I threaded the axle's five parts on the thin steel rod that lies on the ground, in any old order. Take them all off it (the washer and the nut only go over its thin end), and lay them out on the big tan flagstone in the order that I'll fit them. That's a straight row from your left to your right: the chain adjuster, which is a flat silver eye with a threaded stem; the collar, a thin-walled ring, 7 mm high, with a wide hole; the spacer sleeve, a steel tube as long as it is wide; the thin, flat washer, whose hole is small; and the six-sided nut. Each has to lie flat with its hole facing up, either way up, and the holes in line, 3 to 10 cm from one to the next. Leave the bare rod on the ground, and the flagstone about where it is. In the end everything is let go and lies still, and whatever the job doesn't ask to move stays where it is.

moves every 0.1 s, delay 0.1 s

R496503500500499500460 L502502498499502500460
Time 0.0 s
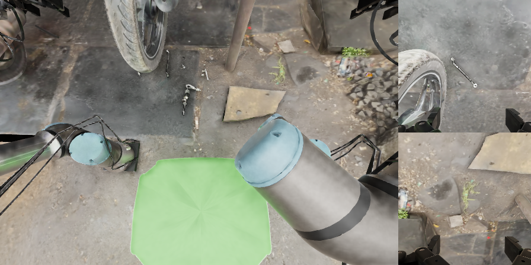C571 R622576369503586551400501504088 L385578376502587549400500503088

R491505500499497500460 L504503495499504501460
R477514500499492499460 L509509487497509502460
R463522500498488498490 L514513480495514503490
R445533500497482497460 L522521470492522505460
R431542500496478496461 L528527462490529507468
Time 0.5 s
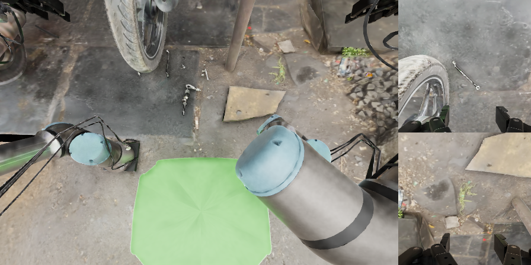C571 R615580369500587550400502497049 L387580373504589546401498512051

R419549500495474496476 L534533455488535508483
R411554499495471495477 L538537450487540510487
R406558499495470495481 L540539449486543510489
R403561499494469495492 L541540449487544511500
R402562500494468495500 L542541451487545511500
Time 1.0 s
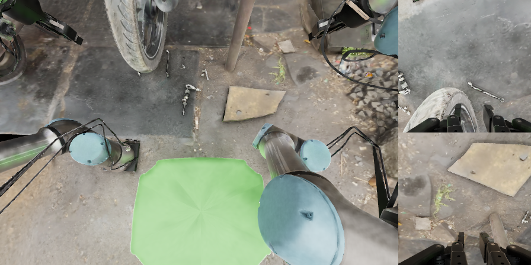C571 R593593370492589544404505472025 L397589360510594533411493545034

R402562500494468495500 L542541452488546511500
R402562500494468495500 L543542455489546511500
R403562500494469495500 L543542457490546512500
R402564501494468495500 L544542460491547512500
R402565501494468495500 L544543463492547512500
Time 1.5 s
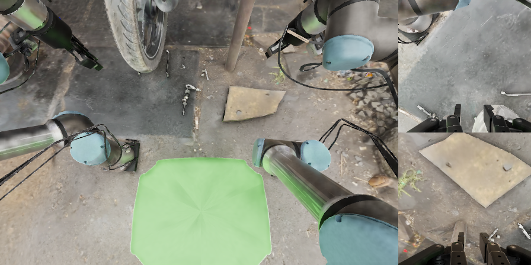C571 R561613370482593533421507439025 L411603345510598515447493584034

R403566502494468495500 L544543467494547511500
R404566502494468495500 L545543470495547511500
R404567503494469495500 L545543474497546510500
R404566505495469496500 L546543478498546510500
R405566506495469496500 L547544483499546510500
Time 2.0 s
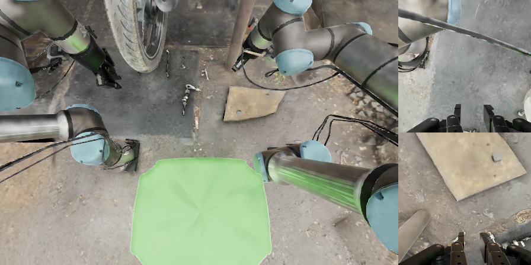C571 R532633371478595520446505416025 L425615336503600506494494600034

R407566507495470496500 L548544486500547510500
R410566508495471496500 L549545490501547509500
R412565509495471496500 L550545492502548509500
R421560509496474496500 L550546496503548508500
R429554508496477497500 L551546498504548508500
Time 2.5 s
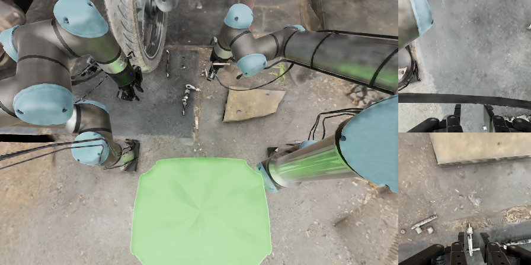C571 R508651374478597509471502404025 L438627333497600506538495593034

R445542506497482497500 L551547501504549507500
R459532505498487498500 L552547503505549507500
R474520503499492499500 L551547505505548506500
R485512502499495499500 L551547507505548506500
R492506502 L552548509506548505500
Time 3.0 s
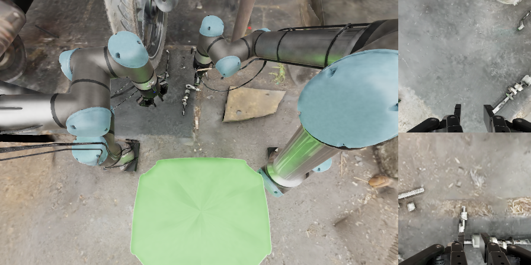C571 R492663375479598502488500401025 L453641333494599513578496562034

R495502501 L552549511506548505500
R497501500 L552548513506547504500
L551547514506545504500
L545541514506540503500
L539537513505535503500
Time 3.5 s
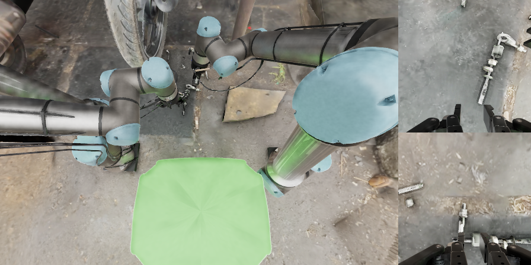C571 R491664376480598502490500400025 L471657337499598522599498513034

L530528510504526502500
L522521508503519501500
L514513505502512501500
L508508503501507500500
L504504502501504500500
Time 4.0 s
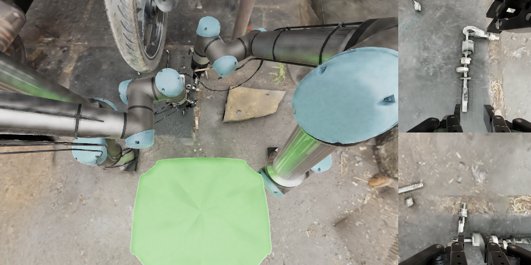C571 R490664376480598501490500400025 L478663339503597525600500491034

L502502501
hold
hold
hold
hold
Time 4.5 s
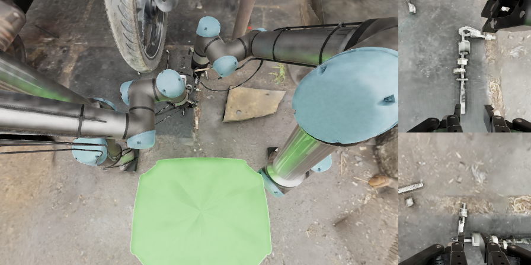C571 R490664376480598502490500400025 L479664340503597526599500488034

R500501501 L498504501
R500502501500501501500 L497508501
R499505503 L493519504
R498508504500503500500 L489528506
R496511506500503500500 L488535507
R495514507500504500500 L488539507
R494514507500504500500 L491537505
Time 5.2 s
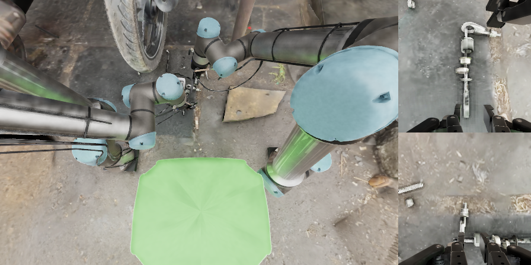C571 R490666376479598502488500401025 L477670341503597526599500488034

R493513507500504500500 L494533503
R494510506500503500500 L496525502
R496508505 L498518501
R497505503 L499511500
R498503502 L499506500
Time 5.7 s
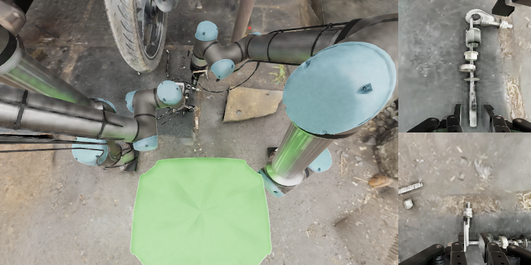C571 R489669378480598503485500401025 L475679342503597526599500488034

R498502501 L500503500
R498501501
hold
hold
hold
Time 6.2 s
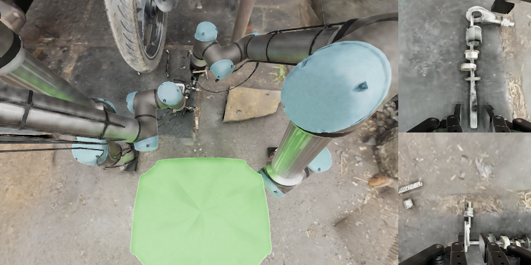C571 R488670379480598503484500401025 L475681342503597526599500488034

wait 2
L500501500
hold
L500502500
L500503500
L500503500
L499503500
L499503500
L499504500
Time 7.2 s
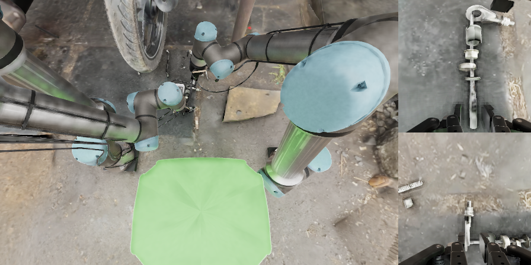C571 R488670379480598503485500401025 L475681342503597526599500489034

L499503500
L499504500
L499504500
L499503500
L499504500
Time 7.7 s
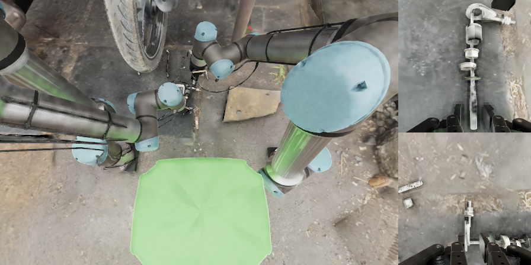C571 R488670379480598503485500401025 L475682342503597526599500489034

L499504500
L499503500
L499504500
L499504500
L499503500
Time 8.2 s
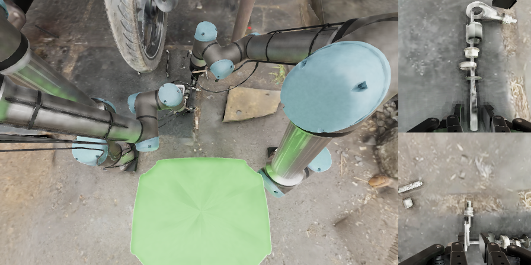C571 R488670379480598503485500401025 L475683342504597526599499489035

L500500500
hold
hold
hold
L501499500
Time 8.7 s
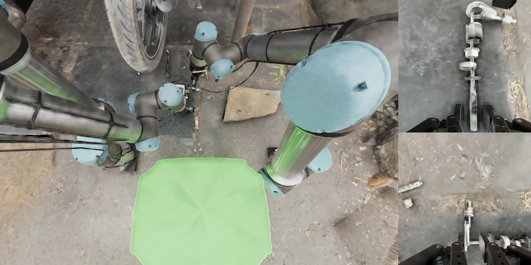C571 R488670379480598503485500401025 L475683342503597526599500489034

L500498500
L500498500500500500466
L500498500500500499466
L500498500500500499466
hold
L500499500500500500473
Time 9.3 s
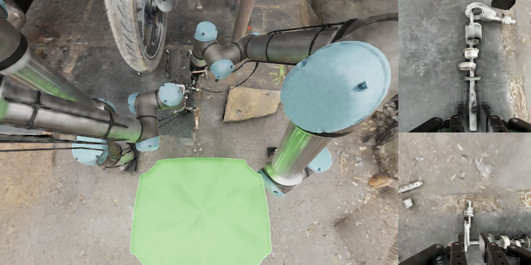C571 R488670379480598503485500401025 L476682342504597526599499489012

L499500500500500500488
L500500500500500500492
L499500500500500500492
L499500500500500500492
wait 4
R500506501500500498500
R500511502500500496500
R500521503499499492500
R500530504498498488500
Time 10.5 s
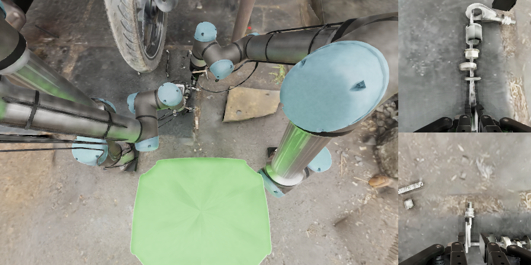C571 R488671379481598503485500401025 L475682342504597526599499489009

R500533503498498487500
R500534502498498487500
R500528500498498490500
R500522500499499493500
R500515499499499496475
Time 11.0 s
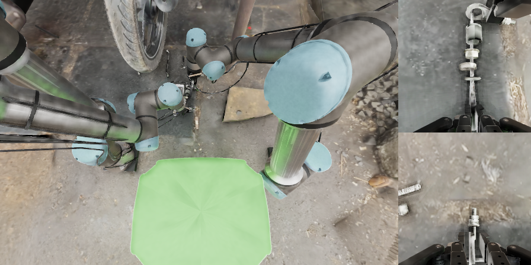C571 R489680380493600501486500401025 L475682342504597526599499489009

R499509499500500498475
R499505499500500499475
R499503499
R499502499500500500483
R499501499500500500490
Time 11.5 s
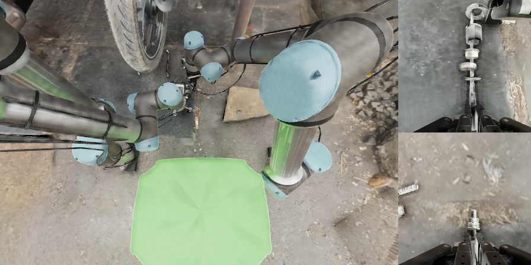C571 R489682380495600501487500401010 L475682342504597526599499489009

R499501499500500500490
R499501499499500500490
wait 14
R499499498500500499490
R498498498500500498490 L500499500
R496493497499500496490 L500496500
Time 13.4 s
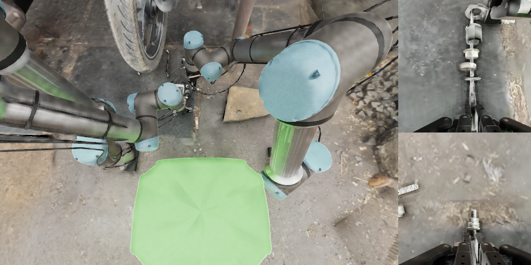C571 R489682380495600501486500401010 L475682342504597526599499489009

R495489496499500495490 L500493500
R496486497499501496490 L499490500
R497484497500502496490 L498488499500502500492
R498485495500505498490 L494488498500505500492
R499486493500508499490 L490489496500509500492
